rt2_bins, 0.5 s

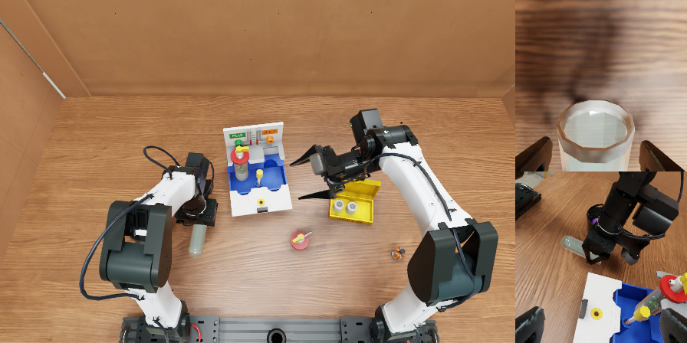R 309 -42 252, -11 90 -42, 93 24 27, 76. L 284 221 27, -7 1 -100, -8 -100 -1, 57. Camera -18 47 923, 46 1 -89, 1 -100 -1

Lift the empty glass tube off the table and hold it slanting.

0 128 128 128 128 128 128 51 128 128 128 128 127 128 100
